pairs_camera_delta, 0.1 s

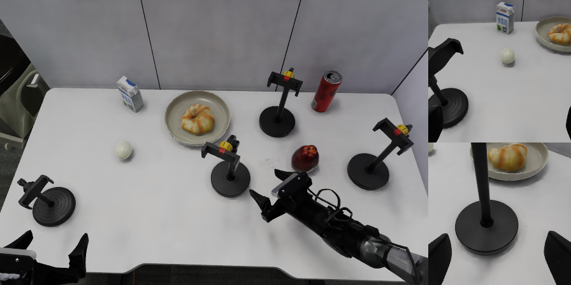R 128 101 766, -55 -35 76, 77 -55 31, 74. L -300 185 594, 3 -50 87, 100 5 -1, 100. Camera 846, -1 -51 -86

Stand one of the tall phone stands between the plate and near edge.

R: position x=-16 y=-13 z=+15 rotation rx=+1.6 ry=-3.4 rz=-2.9 grip=-1
